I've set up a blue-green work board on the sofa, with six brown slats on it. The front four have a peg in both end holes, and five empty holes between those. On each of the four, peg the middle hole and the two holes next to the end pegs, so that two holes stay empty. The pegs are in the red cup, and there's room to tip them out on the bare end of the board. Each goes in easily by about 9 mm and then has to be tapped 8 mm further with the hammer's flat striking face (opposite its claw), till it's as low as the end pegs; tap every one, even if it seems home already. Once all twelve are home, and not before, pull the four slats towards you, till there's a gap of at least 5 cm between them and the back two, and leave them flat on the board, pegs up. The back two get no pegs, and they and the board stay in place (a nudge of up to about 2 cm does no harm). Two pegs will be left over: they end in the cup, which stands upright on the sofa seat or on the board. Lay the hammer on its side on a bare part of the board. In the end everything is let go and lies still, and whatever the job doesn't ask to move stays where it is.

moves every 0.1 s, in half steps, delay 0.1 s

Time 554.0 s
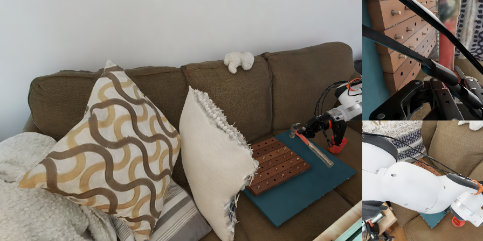C537 R661681471410531470470405491024e702578406

R498496500
hold
hold
hold
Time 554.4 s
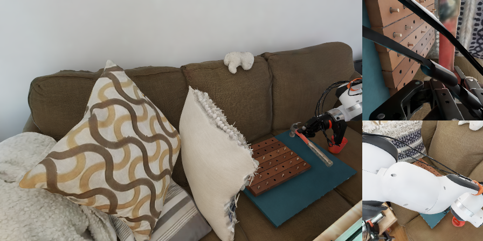C537 R661680471409531471471405491024e702578406

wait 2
R506506501507498484490
R513512506515496469490
R520516509518494456490
R523508506521490447490
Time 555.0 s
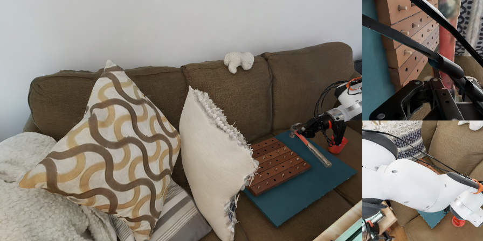C537 R662684474414543473460410485024e700571408

R525504502520488443490
R528504495520488441490
R530504488520486441490
R532506486520486443490
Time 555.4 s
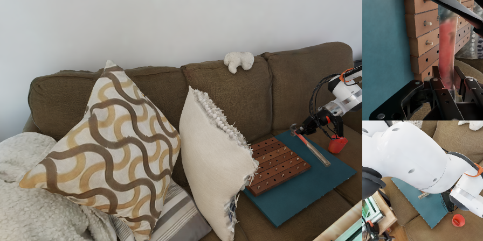C537 R665687477429566476438425475024e694557411

R534506486522486443490
R534506488522486443490
R535504489522486441490
R533502492522486441490
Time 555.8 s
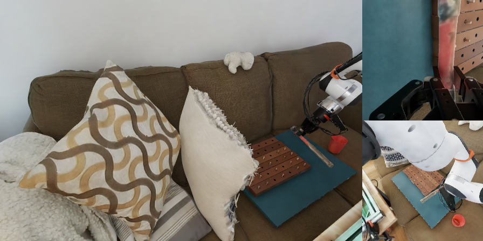C537 R669691478450585482423447465024e685547412

R532500496522488441490
R530498498522490443490
R529498503522490443490
R529496505522492443490
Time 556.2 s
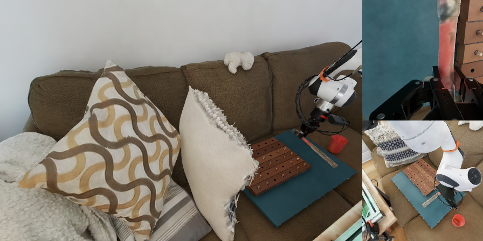C537 R674694479476596489414473457024e674541412

R528498507522492443490
R524498510522490445490
R518508511521490449490
R514520512522492453490
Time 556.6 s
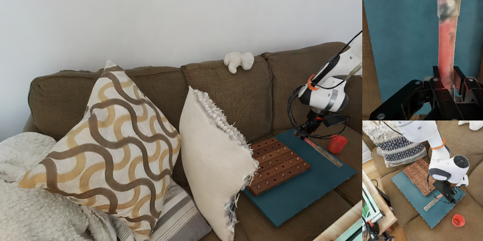C537 R678695479501600497412500453024e660541412

R510536510519492462490
R506548509517492468490
R504550509514492475490
R505538513513494481490
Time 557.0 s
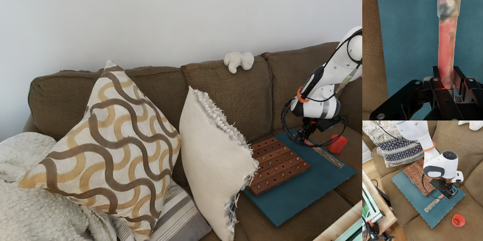C537 R679701478516599502414515452024e650546411

R502530520510494488490
R498526525509496494490
R497520527507496497490
R495520525507496497490
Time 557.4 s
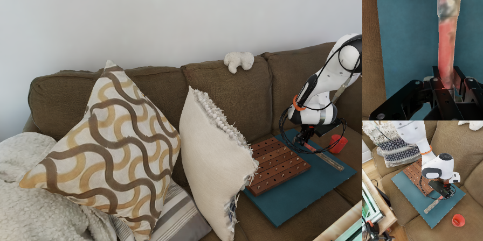C537 R679704478519598503414518452024e647549411

R494522523508496499490
R494522521508496499490
R493522520508496499490
R492520522508496499490
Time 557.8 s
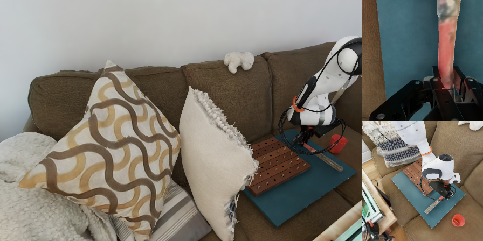C537 R680705478519598503414518452024e647551411

R492518522508496499490
R492516522508496499490
R491514520508496499490
R491514520508496499490
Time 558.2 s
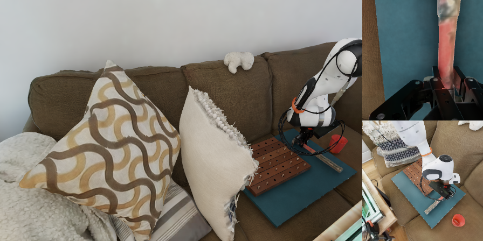C537 R680707478519598503415518451024e647552411

R491512520508496499490
R491512520508496499490
R491510520508496499490
R491510520508496499490
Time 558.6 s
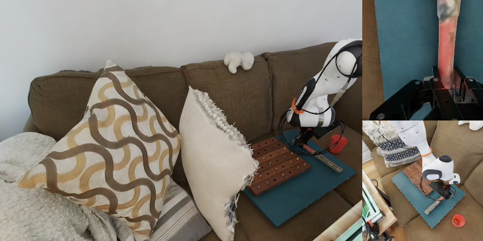C537 R680707479520598505415520451024e647553412

R493510516506496501490
R492508510
R493506505
R496502503
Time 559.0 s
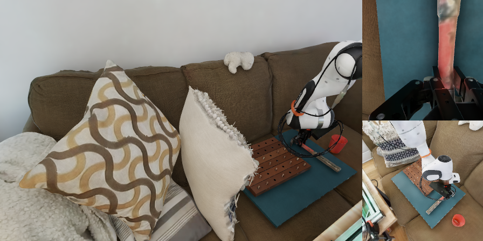C537 R679708480520598507416521450024e647554412

hold
R500498500500500502514
R500498500500502500514
R500498500500500500514
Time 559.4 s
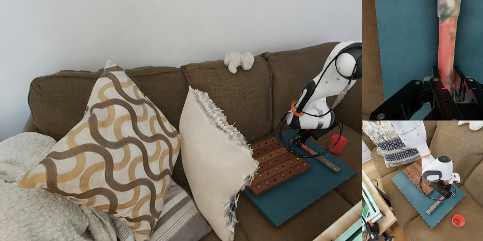C537 R679708481520598508416521451031e648555412

R499500496498500500507
R498502490
R496502491
R496472491
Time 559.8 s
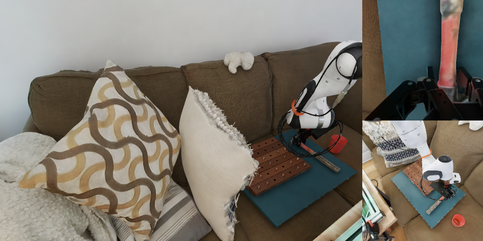C537 R679708482520598508415521451038e648554412

R498442490
R490426481498508500490
R482416469496516503490
R468428447496532503493
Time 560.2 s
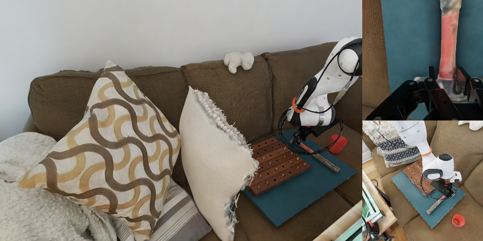C537 R677701483518598509413520455028e647549411

R455444431497544505500
R447458420497550505500
R444466417499554504500
R446470418499556504500
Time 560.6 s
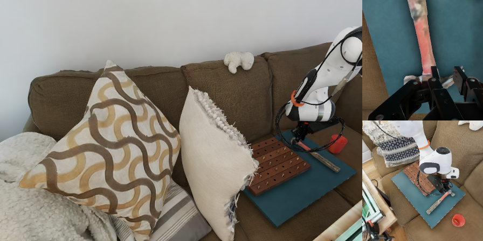C537 R668697475516599505404516476028e642542408

R449470422499556504500
R452472426499556504500
R454474425499556504500
R454476427499558504500
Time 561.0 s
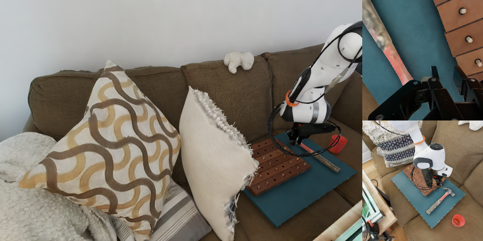C537 R660696466513599502401513503028e636538405

R452478428499558506500
R448480428501558506500
R446480429501558506500
R444482427501558506500
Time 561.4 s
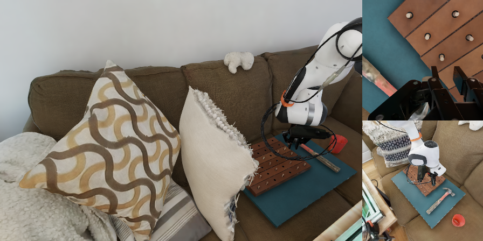C537 R653696459511599500404510527028e631536402

R444482429501556508500e478464471
R444482429501556508500e483464475
R449480432503556507500
R451480434503558506500
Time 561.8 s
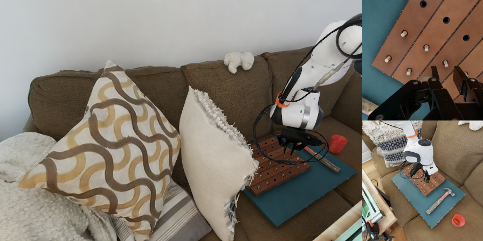C537 R643696450506600498415506552028e628534399

R451480436505558505500
R451482434505558503500
R449482434505556503500
R453484435505554503500
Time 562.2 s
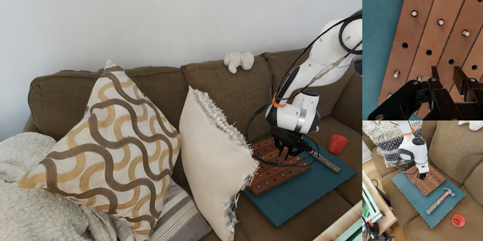C537 R634696442502600498433502574028e626531397

R456486437505552503500
R475486454502538502500
R483498463502526500500
R490506469502516500500
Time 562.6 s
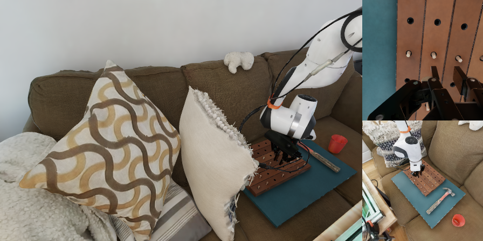C537 R627696435499600499448500585028e624531395

R493510471502512498500
R500520478502508498500
R509526484501506496500
R514524489501506496500
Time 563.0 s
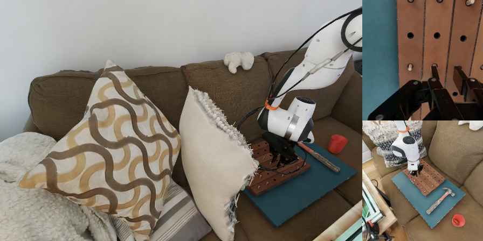C537 R624697432498600499450500587028e624531395

R515526495502506498500e505526513
R512528500502506498500e505528515
R511526502
R511526502
